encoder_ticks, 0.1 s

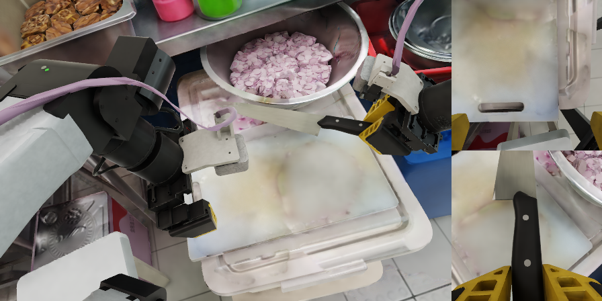R joints 19 111 92 -53 -39 -65, 369 9 150, 1 67 -74, 100 0 2, 23. L joints 7 64 56 -73 17 61, 195 204 154, 19 -28 -94, -82 -57 0, 94. Camera 51 26 561, 43 35 -83, 41 -90 -17
2266,3310,3092,1443,1603,1307,23,2124,2771,2683,1217,2244,2737,94

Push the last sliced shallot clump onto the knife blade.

2276,3280,2989,1504,1565,1310,0,2124,2771,2683,1217,2244,2737,94
